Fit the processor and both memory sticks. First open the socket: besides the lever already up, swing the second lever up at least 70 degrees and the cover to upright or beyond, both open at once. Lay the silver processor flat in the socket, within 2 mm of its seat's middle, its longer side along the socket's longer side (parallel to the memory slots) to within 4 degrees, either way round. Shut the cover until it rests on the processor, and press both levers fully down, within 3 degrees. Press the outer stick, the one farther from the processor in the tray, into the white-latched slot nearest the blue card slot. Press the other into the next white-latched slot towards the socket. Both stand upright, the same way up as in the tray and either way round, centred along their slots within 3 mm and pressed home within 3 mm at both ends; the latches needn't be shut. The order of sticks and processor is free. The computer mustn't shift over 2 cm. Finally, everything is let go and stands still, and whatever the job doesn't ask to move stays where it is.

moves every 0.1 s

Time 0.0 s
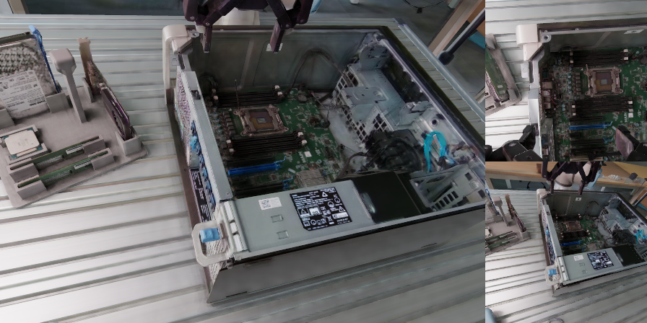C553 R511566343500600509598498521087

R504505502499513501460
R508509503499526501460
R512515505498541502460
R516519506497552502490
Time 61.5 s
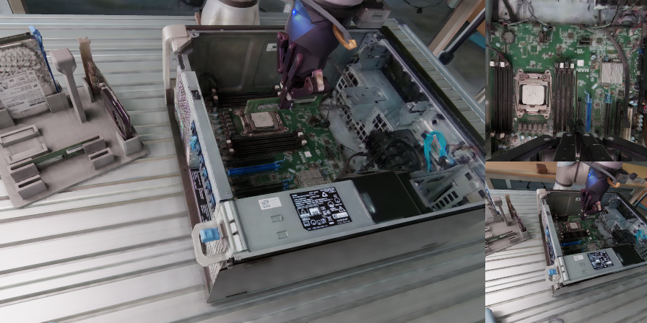C553 R533588342500600501530501405002

R503564501
R501559501
R501548501
R501539501
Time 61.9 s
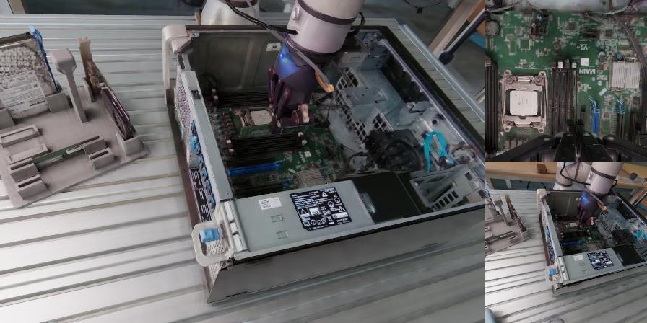C553 R533602342500600501530501405002

R501530500
R501524500
R500516500
R500511500
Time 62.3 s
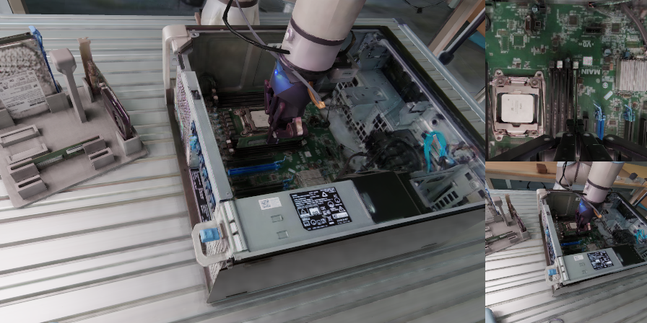C553 R533608342500600501530501405002

R500506500
R500503500
hold
hold
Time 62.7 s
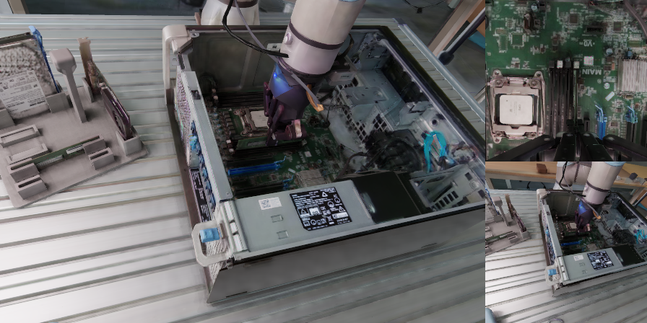C553 R533609342500600501530501405002

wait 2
R500501499500502500499
R500502499500504500499
R500502500500504500499
hold
R500501500
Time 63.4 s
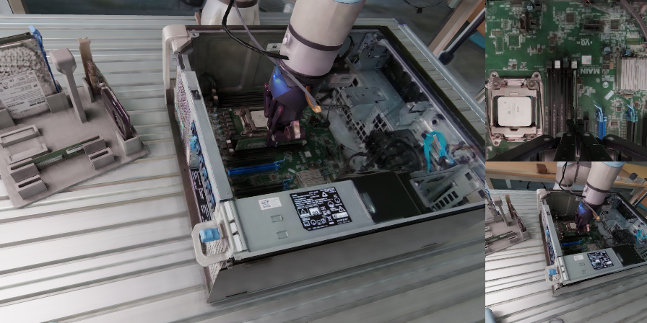C553 R533610342500600500528500404002

R500501500
R500502500
hold
hold
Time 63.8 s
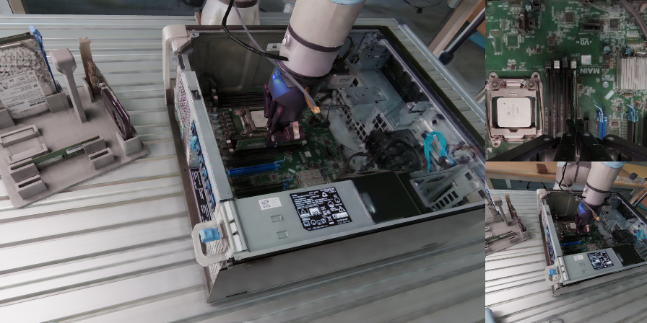C553 R533610342500600500527500404002

hold
R500501500
hold
hold
R500501500
hold
R500501500
R500502500
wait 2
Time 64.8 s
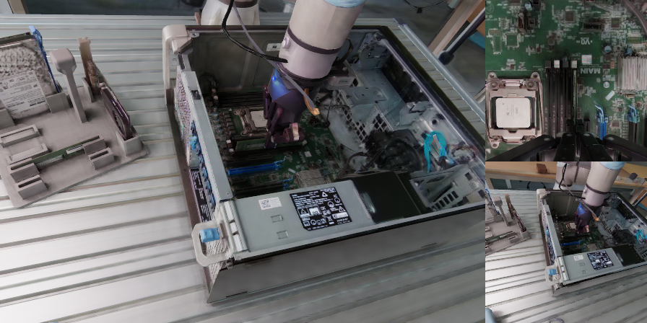C553 R533611342500600500527500404002

R500502500
R500502500
R500502500
R500503500
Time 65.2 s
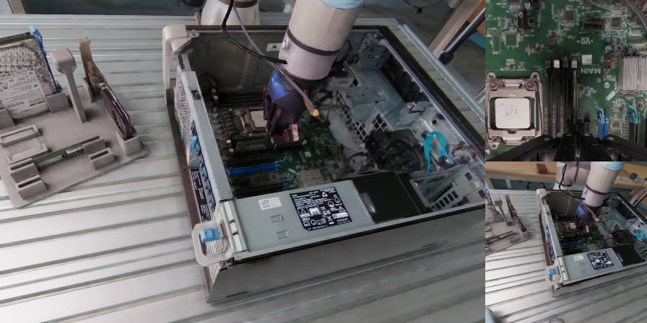C553 R533612342500600500527500404002

R500503500
R500503500
R500503500
R500502500
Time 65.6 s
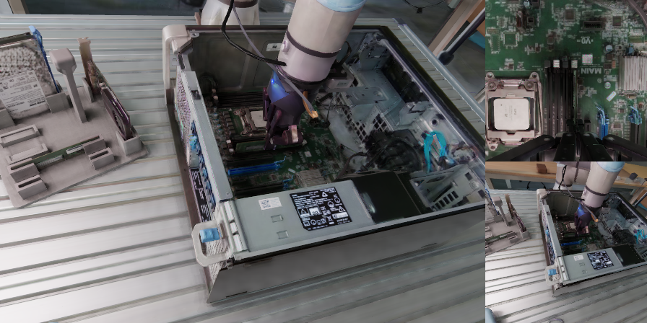C553 R533612342500600500527500404002

R500502500
hold
R500502500
hold
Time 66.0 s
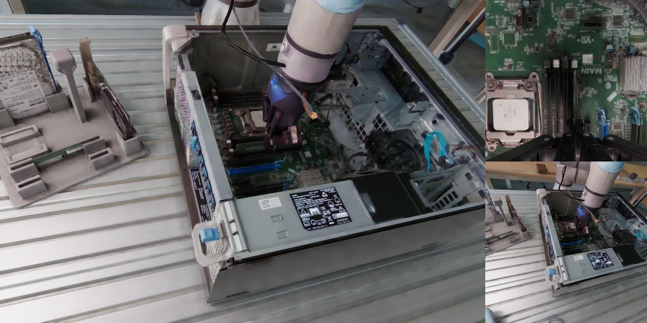C553 R533613342500600500527500404002

hold
hold
R500501500
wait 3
R500499501
R500498501
R500497501
R500496502
R500496501
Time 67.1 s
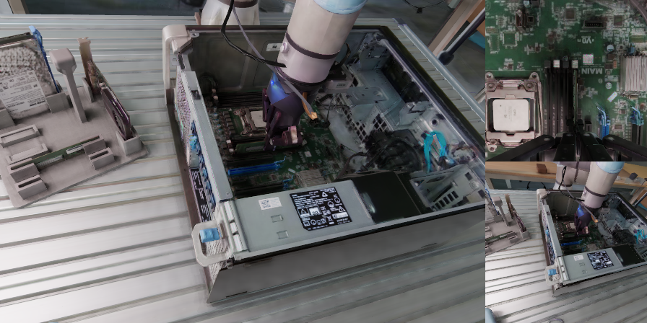C553 R533613342500600500527500404002

R500497501
R500498501
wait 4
R500500500
hold
hold
R500501500
hold
hold
R500502500
hold
hold
hold
R500501500
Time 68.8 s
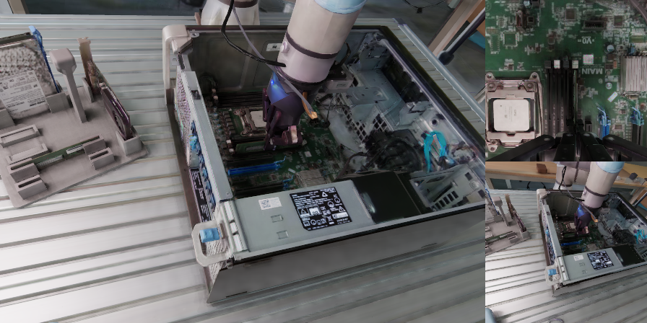C553 R533613342500600500527500404002

R500501500
R500501500
R500501500
R500500500
hold
R500499500
hold
R500499500500500500514
R500499500500500500509
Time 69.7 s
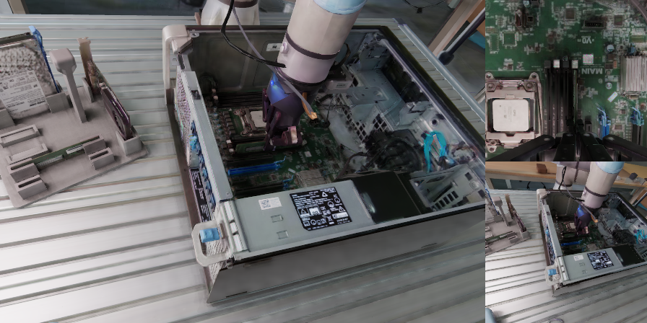C553 R533613342500600500527500404002

R500499500500500500509
R500499500500500500509
hold
hold
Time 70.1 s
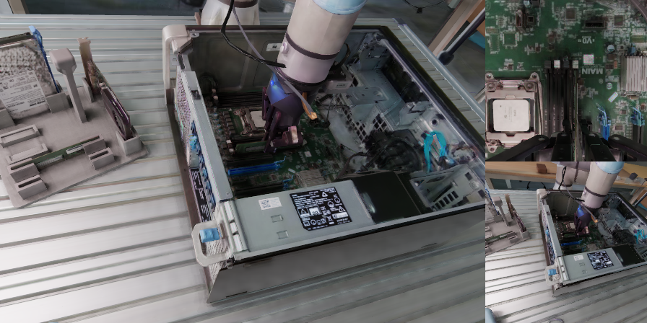C553 R533613343500600501527500404011

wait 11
R500496501
R500491501
R500486501
R500482500
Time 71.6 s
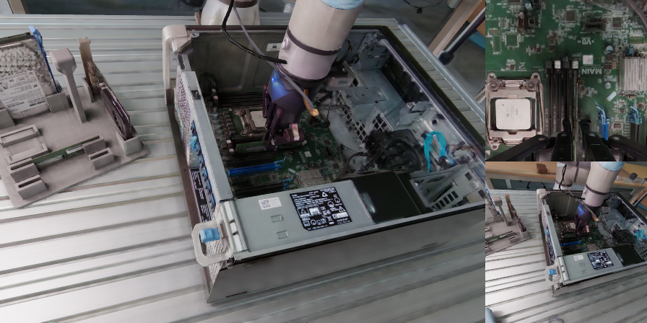C553 R533611343500600500527500404011

R500478500
R500475500
R500463500
R500452500
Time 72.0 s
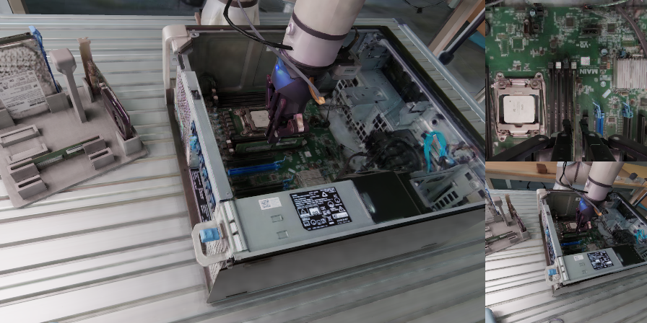C553 R534605342500600500527500404011

R499436500
R498423500
R492422499
R486425499
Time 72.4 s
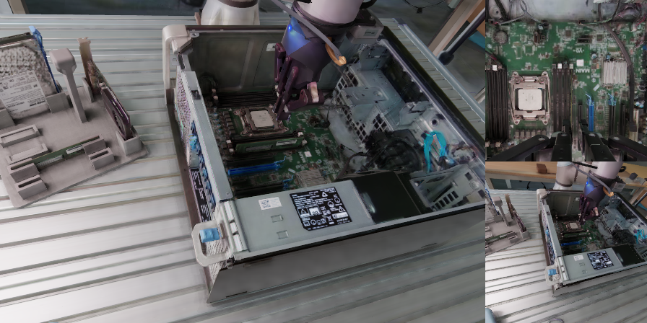C553 R533589342500600500527500404011

R476437498500499500512
R467447496500497500512
R452461494500494500512
R439472492500492500512
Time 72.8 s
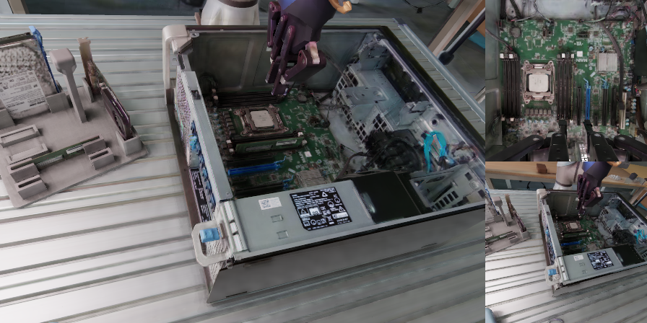C553 R525575341500600500529500404021

R424482489500490500500
R413490488500489500500
R405494486500488500500
R400498486500488500500
